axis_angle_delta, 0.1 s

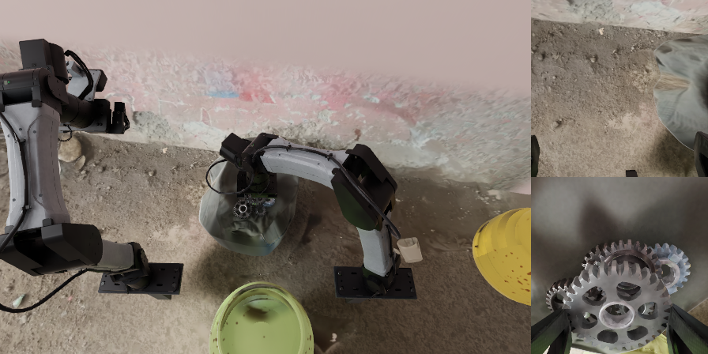R 228 12 63, 6 5 -100, 3 -100 -5, 61. L 281 357 307, 46 -1 -89, 0 -100 1, 98. Camera -171 -13 886, 49 0 -87, 2 -100 1

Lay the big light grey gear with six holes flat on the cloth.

right position: 5.6 0.7 0.2; rotation: -0.63 0.78 0.00 3.0; gripper: 4.8
